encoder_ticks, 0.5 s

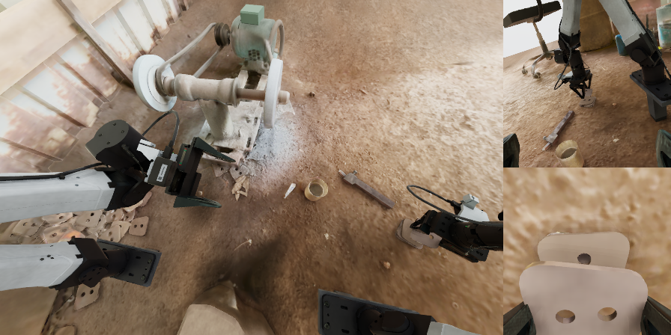R joints -45 114 55 -28 -1 -15, 224 -542 66, 4 -2 -100, -50 -86 0, 69. L joints -28 93 30 62 70 15, 219 27 319, -14 -99 0, -96 14 -25, 90. Camera 135 -74 601, 39 15 -91, 17 -98 -9
1533,3343,2671,1724,2039,1879,69,1731,3103,2394,2752,2847,2221,90

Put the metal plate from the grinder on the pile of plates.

1531,3344,2665,1727,2034,1877,50,1731,3103,2394,2752,2847,2221,90
